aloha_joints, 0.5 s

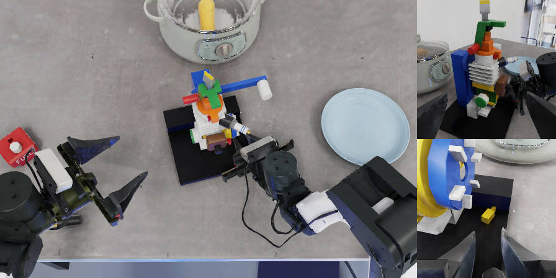R joints 34 112 33 59 8 3, 382 -75 28, 83 40 -40, 43 -90 -1, 24. L joints -10 48 23 17 42 7, 264 137 221, 60 -79 -13, -80 -60 1, 80. Camera 2 6 878, 41 -1 -91, -2 -100 0
[-0.178, 0.841, 0.398, 0.291, 0.734, 0.116, 0.90, 0.600, 1.957, 0.570, 1.028, 0.134, 0.055, 0.28]

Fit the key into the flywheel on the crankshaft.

[-0.178, 0.841, 0.398, 0.291, 0.734, 0.116, 0.90, 0.600, 1.959, 0.573, 1.051, 0.134, 0.048, 0.28]
